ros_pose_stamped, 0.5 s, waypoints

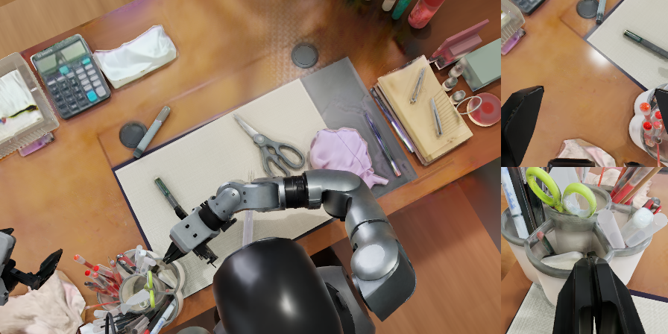R 166 153 93, -28 90 -33, 96 29 0, 0. L 265 315 231, 45 -48 -75, -73 -68 0, 81. Camera 107 15 944, 18 -8 -98, -42 -91 0
right_pose: {position: {x: 0.1662, y: 0.1531, z: 0.0925}, orientation: {x: -0.486, y: -0.654, z: -0.344, w: 0.466}}
right_gripper: {position: 0.0000}
left_pose: {position: {x: 0.2646, y: 0.3150, z: 0.2315}, orientation: {x: 0.858, y: -0.375, z: 0.322, w: 0.141}}
left_gripper: {position: 0.0808}

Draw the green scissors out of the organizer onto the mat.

right_pose: {position: {x: 0.1671, y: 0.1492, z: 0.0829}, orientation: {x: -0.498, y: -0.656, z: -0.333, w: 0.459}}
left_pose: {position: {x: 0.2652, y: 0.3018, z: 0.2268}, orientation: {x: 0.844, y: -0.416, z: 0.306, w: 0.145}}
left_gripper: {position: 0.0818}
